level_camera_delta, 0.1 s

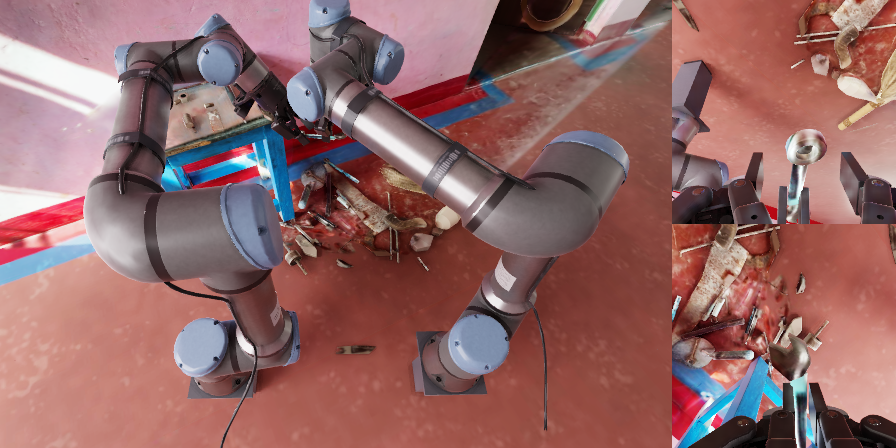R -6 642 661, 0 100 0, -26 0 -97, 12. L -56 651 677, 62 76 -16, 20 5 98, 55. Camera 1254, 2 85 53, 100 -3 0

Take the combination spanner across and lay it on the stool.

R500500500500500500488 L509499497504506496500
